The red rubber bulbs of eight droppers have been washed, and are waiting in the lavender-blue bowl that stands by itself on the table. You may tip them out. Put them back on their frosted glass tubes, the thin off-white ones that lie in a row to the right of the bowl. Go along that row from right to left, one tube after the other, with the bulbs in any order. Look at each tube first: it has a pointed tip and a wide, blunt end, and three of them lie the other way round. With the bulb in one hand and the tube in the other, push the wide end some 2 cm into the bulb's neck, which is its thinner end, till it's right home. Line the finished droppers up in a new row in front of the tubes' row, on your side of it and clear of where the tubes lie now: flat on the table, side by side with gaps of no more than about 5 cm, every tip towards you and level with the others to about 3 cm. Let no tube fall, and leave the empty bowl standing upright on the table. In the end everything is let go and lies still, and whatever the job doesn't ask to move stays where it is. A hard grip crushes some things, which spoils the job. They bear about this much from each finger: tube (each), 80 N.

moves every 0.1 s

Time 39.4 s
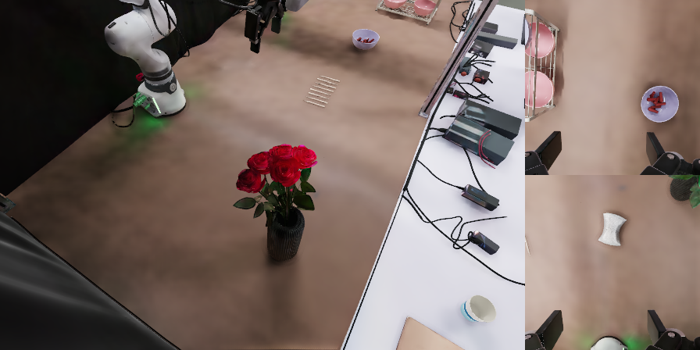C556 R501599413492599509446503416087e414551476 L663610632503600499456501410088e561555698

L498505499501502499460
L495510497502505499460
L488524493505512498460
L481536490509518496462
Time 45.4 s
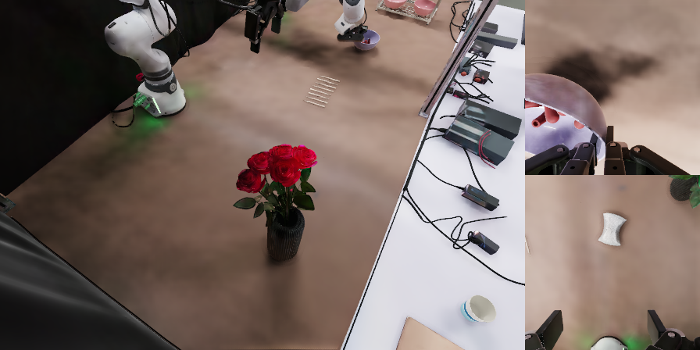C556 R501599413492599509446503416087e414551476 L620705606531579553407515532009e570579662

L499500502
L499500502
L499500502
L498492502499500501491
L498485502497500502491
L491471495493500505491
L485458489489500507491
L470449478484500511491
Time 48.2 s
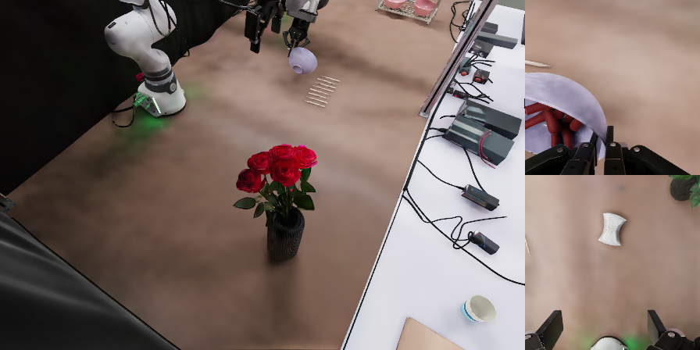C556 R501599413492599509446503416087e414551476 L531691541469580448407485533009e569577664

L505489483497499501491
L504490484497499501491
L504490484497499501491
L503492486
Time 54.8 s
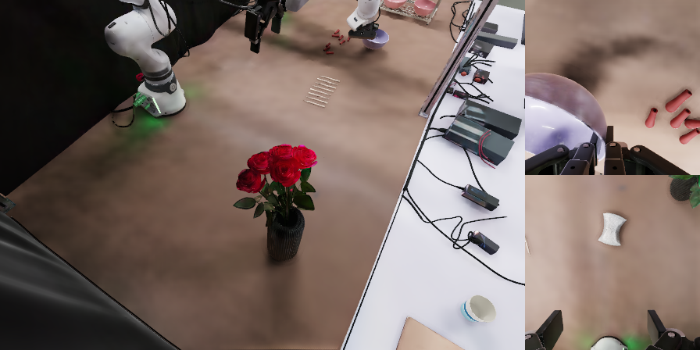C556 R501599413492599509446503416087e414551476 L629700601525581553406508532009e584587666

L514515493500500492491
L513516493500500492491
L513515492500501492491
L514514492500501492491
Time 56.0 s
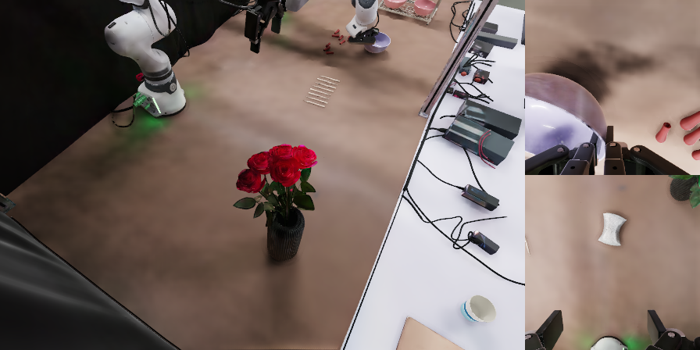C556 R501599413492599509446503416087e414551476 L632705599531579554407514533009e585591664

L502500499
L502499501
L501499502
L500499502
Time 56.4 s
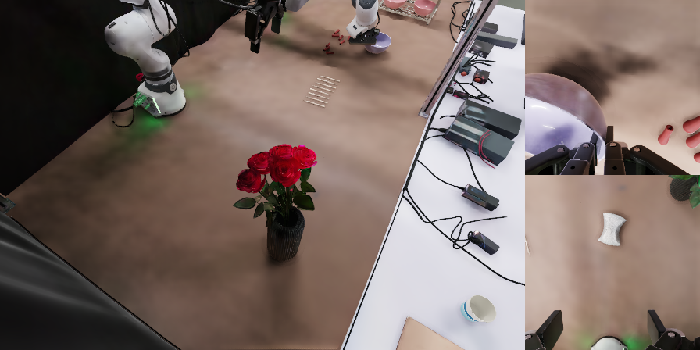C556 R501599413492599509446503416087e414551476 L632705599531579553406515532009e585592663

L499499502
L499499502
L499499502
L499499502
L499499502
L499499502
L499499502
L499499502
L499499502
L499499501
L498499501
L498499501e496496499
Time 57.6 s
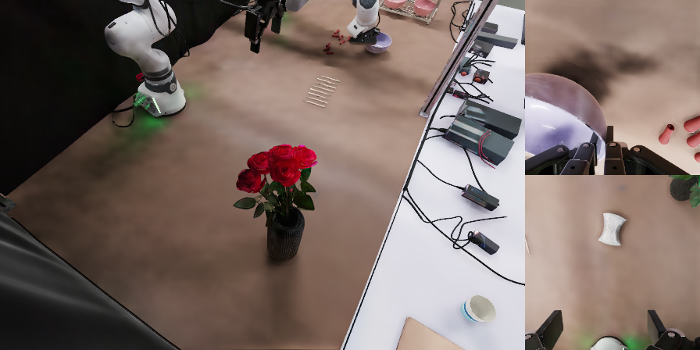C556 R501599413492599509446503416087e414551476 L633705599531579553406515532009e585592663

L498499501
hold
hold
R502503503500500500460 L498499501500500500523
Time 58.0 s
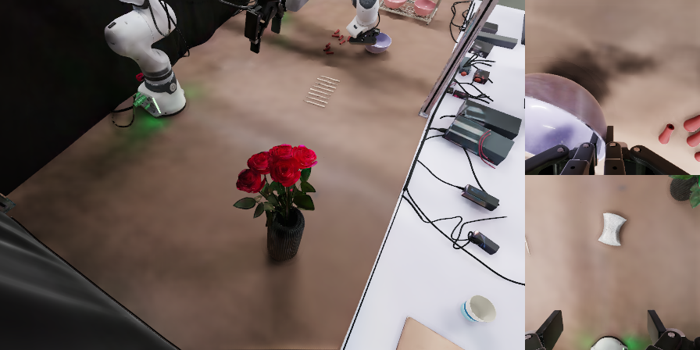C556 R501599413492599509446503416087e414551476 L633705599531579553407514533009e585591663

R503506505500500500460 L498499501500500500523
R508516513500500500460 L498498500500500500523
R513525520499499499460 L498497500499500500512
R520538531499499499468 L497488500
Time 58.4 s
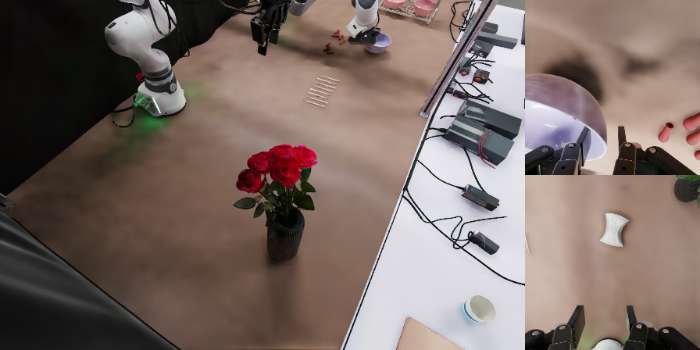C556 R504604415491599509448503415040e414551477 L632704599531578554407515533032e583590663

R522547540499500498474 L496480501
R525558551498500498488 L494471503
R526565559498500497500 L492465505499500501500
R527571565498500497500 L489464512496501505500
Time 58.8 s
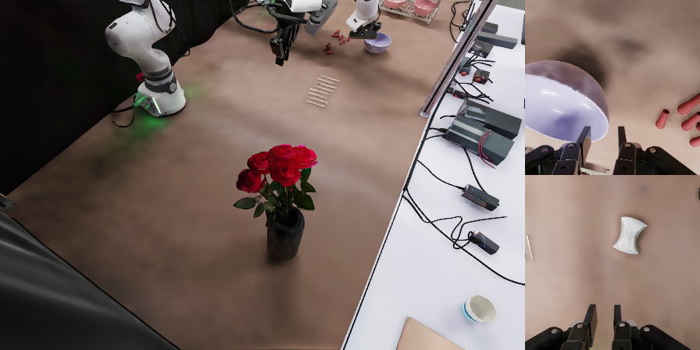C556 R515622427492599506450502413021e415551480 L631697599532579552407515533032e581585666

R528574568499500497500 L487465520492502508500
R528575568499500497500 L486476530486504513500
R529575567499500496500 L487485538481505516500
R532575565499500497500 L487496545478506517500
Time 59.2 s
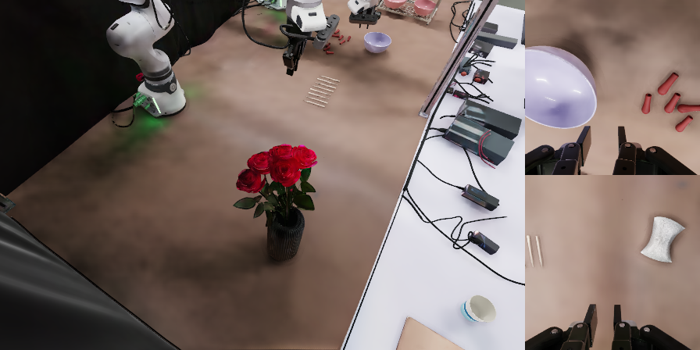C556 R525645448495600504453501412021e417551482 L627690604522589539407508536032e579573678

R535577563500500497500 L486502549477507517500
R538579561499500498500 L483511548476508516500
R540580559499500498500 L481518545476508515500
R540581556498499498500 L482522537480507512500
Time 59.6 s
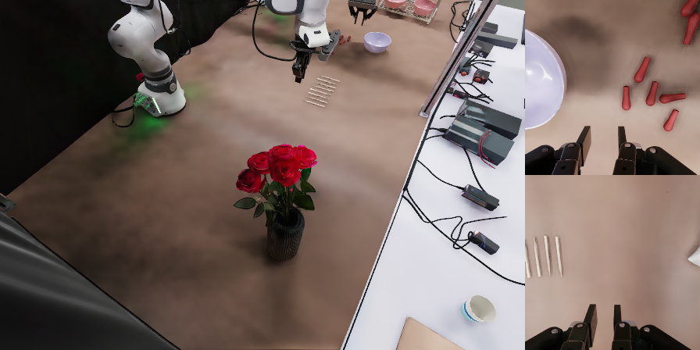C556 R535668468498600504454503411021e427555481 L624694619507599514409500541032e575562696

R540580555497499499500 L484524528483506509500
R538574551497499499500 L488519513488505506500
R538568548497499499500 L491513501492503503500
R536555540497499498500 L494504492495502502500
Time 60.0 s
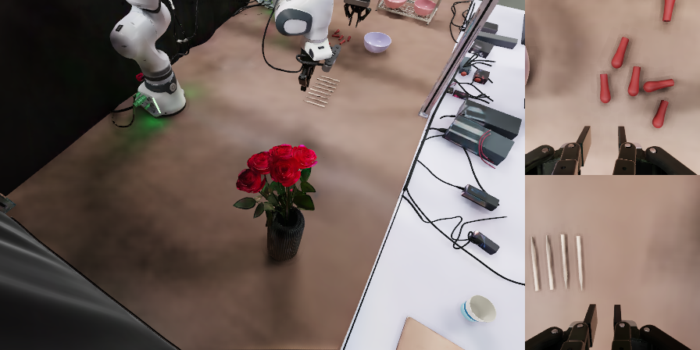C556 R544691485498600502456501410021e442562479 L621702628501600503411499545032e574560702

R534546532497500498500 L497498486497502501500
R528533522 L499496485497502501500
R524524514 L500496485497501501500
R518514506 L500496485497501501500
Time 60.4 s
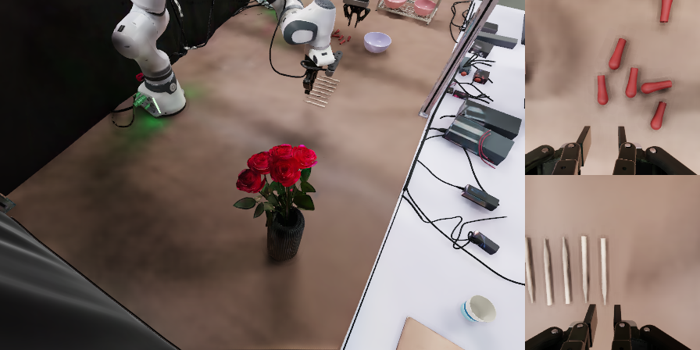C556 R550702493499600502456501410021e451569480 L621702628501600502411500545032e574560702

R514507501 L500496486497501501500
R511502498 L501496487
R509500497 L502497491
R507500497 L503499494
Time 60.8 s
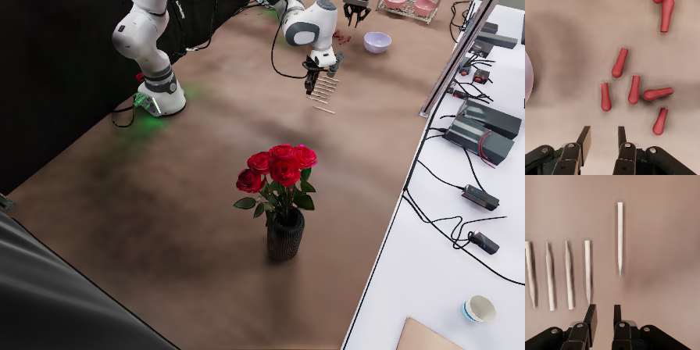C556 R551702493499600502456501410021e453571480 L621701625501600500411501546032e574560703

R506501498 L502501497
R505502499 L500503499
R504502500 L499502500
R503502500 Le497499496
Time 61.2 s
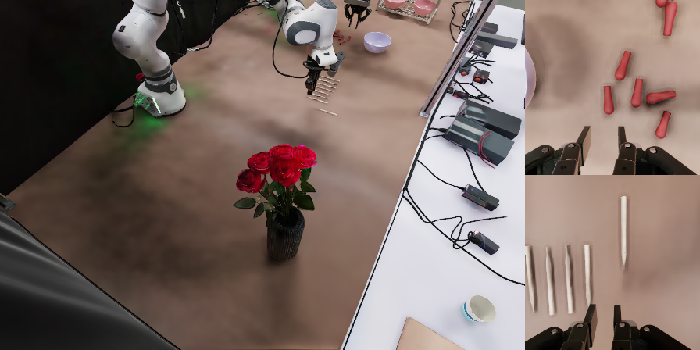C556 R552702493500600500455500410021e453571480 L621702624499600499411500546032e576561703

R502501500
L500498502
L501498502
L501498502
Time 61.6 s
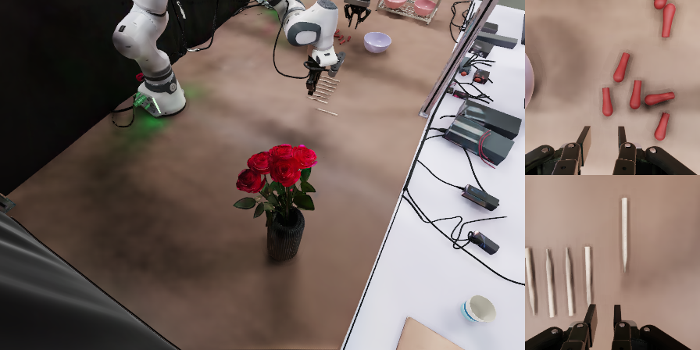C556 R553703493500600500455500411021e454571480 L620702624499600499411499546032e576561703

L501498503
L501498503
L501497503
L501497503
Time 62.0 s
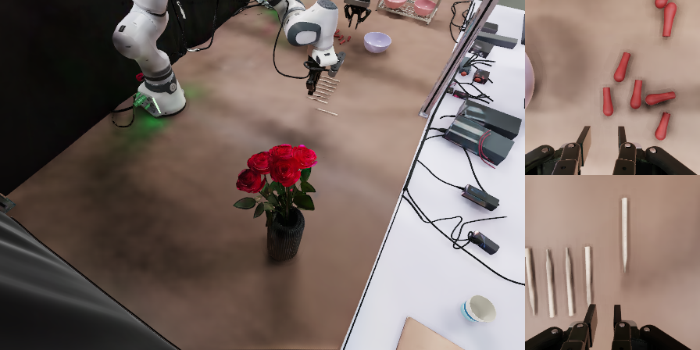C556 R553703493500600500455500411021e454571480 L621702624499600500411500546032e576561702

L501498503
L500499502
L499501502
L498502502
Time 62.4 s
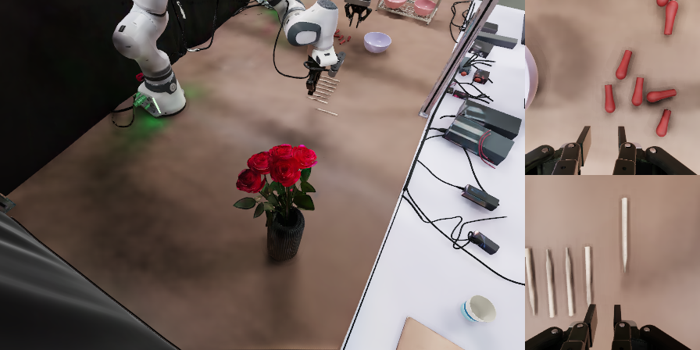C556 R553703493500600500455500411021e454571480 L621701624500600500411500546032e575560702

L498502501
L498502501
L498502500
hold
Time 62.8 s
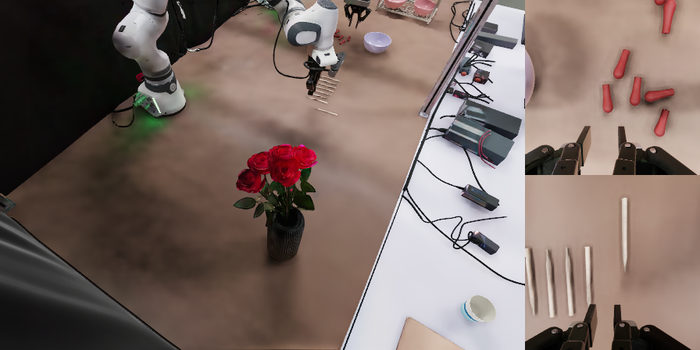C556 R553703493500600500455500411021e454571480 L621701625500600501411500546032e575560702

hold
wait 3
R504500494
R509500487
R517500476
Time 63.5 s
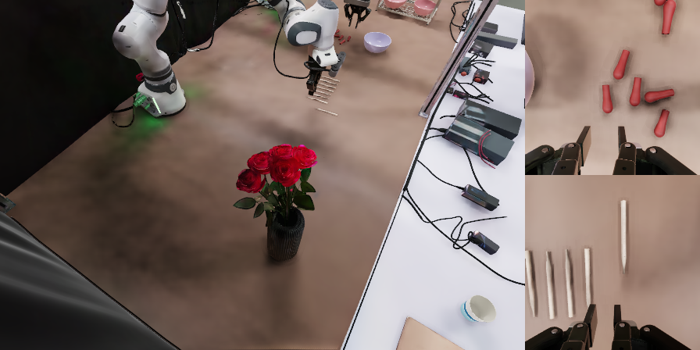C556 R554702492501600500455500411021e454572480 L621701624500600500411500546032e575560702

R524501467
R525503467
R524506470
R517507482501498502500
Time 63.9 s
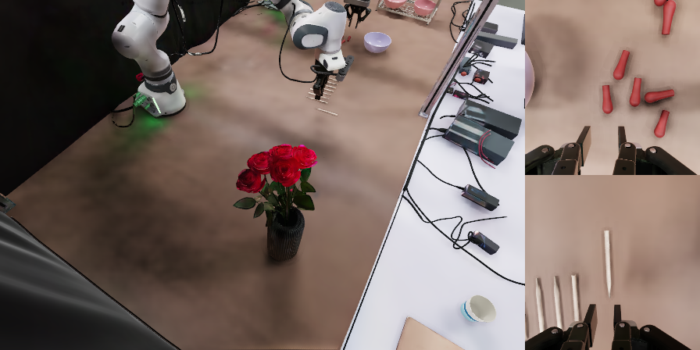C556 R560701483502600499453500412021e456574478 L621701624500600500411500546032e575560702

R511508491501497502500
R506507497501497502500
R503505499501497502500
R502504499501497502500
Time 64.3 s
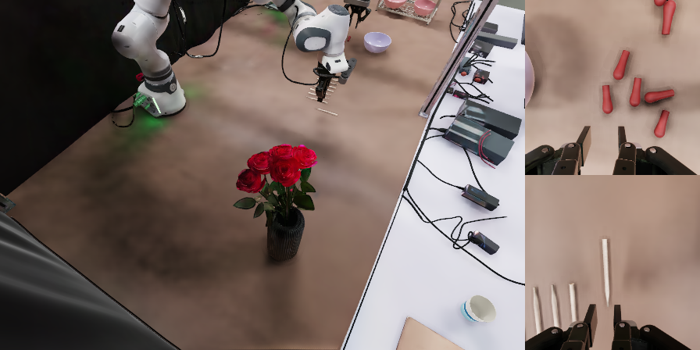C556 R562702482501600499453500412021e457576477 L621701624500600500411500546032e575560702

R501503499501497502500
R502503499501497501500
R502503500
R501502500
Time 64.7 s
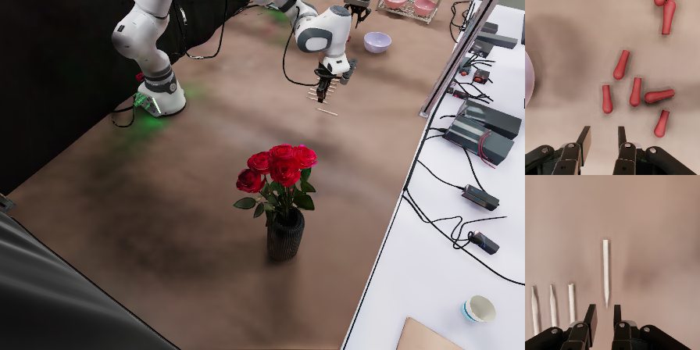C556 R562703481500600499455500410021e458577477 L621701624500600500411500546032e575560702

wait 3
R499499501
R499499502
R499499502
R499499502
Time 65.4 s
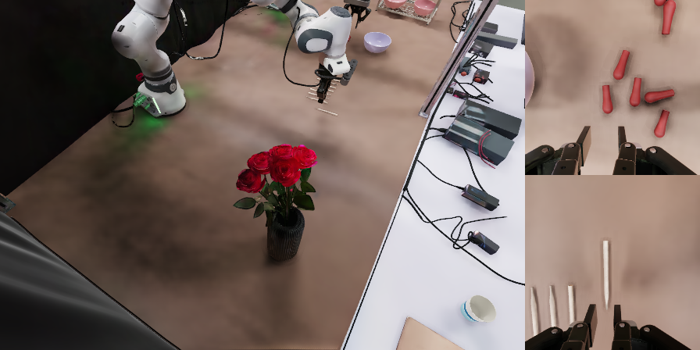C556 R562703481500600500456500410021e458577476 L621701624500600500411500546032e575560702

R499499501
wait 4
R499499501
R499499501
hold
hold
R502501499 L499501498500499500500
R505503498 L498503495500498500500
R512507494 L496508491500496500500
R518512492 L494512488500494499500
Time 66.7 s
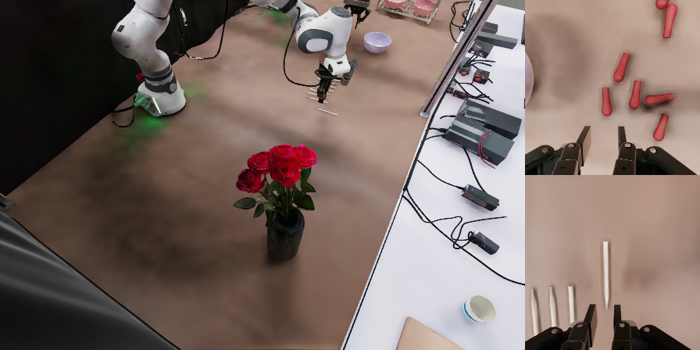C556 R563703481500600500455500411021e459578476 L620702623499600500410500543032e575561701

R521519491 L495517487501495499500
R521526491 L496521487501496499500
R517530493 L500522490
R513530495 L504522492
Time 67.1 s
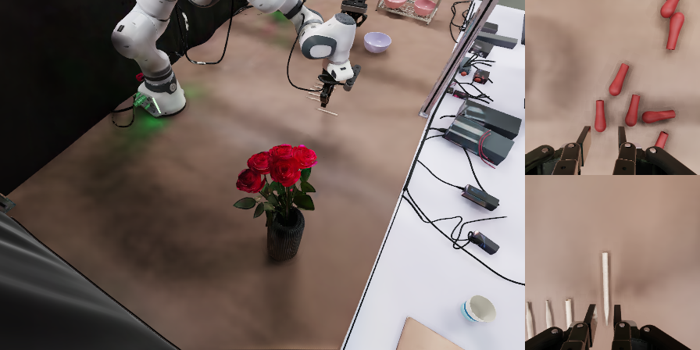C556 R566708479500600501455501411021e462582475 L617708621500600500408500539032e578563699

R511526496 L506519494
R510521497 L507516495
R510515496 L506511495
R510512496 L506507495
